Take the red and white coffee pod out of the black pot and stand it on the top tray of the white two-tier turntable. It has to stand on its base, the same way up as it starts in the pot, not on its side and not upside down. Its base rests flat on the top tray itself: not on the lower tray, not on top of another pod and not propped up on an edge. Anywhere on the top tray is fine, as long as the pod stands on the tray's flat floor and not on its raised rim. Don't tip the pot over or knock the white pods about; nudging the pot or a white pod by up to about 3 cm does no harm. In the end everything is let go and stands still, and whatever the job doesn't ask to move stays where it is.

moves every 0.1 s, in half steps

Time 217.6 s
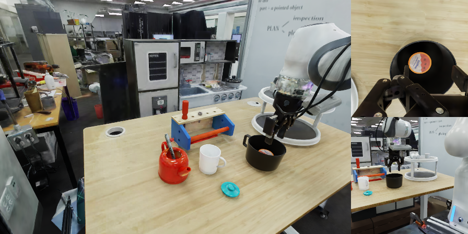C528 R586586371500600499413499450067e651456294

R486528538
R492508527
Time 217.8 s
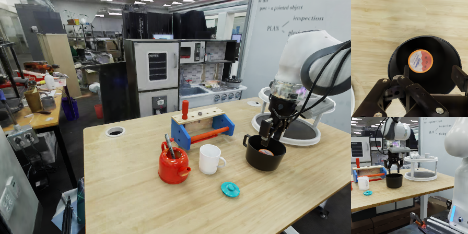C528 R585589372500600499413499450067e649458297

R496498520
R498494517
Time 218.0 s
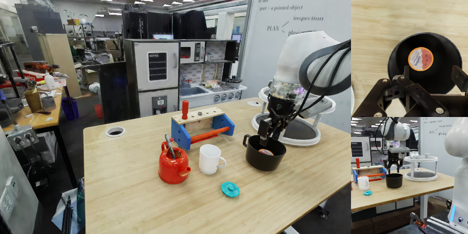C528 R584589374500600499413499450067e649458298

R501496512
R501500507
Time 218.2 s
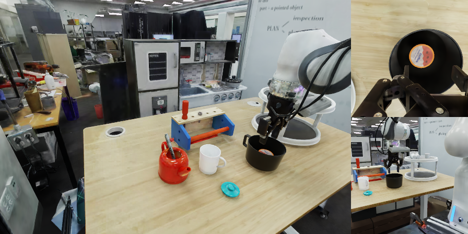C528 R584588375499600500414500450067e649458298

hold
hold
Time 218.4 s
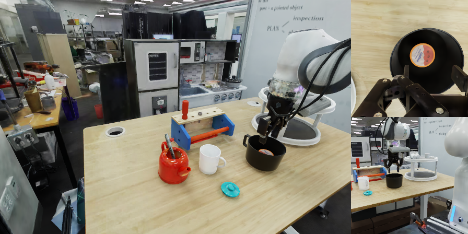C528 R584588375500600500414500450067e649458298

hold
hold
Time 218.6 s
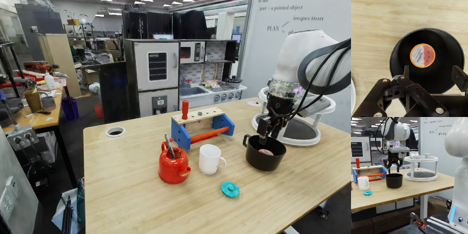C528 R584588375500600500414500450067e648458298

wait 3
R505508498
R512516499
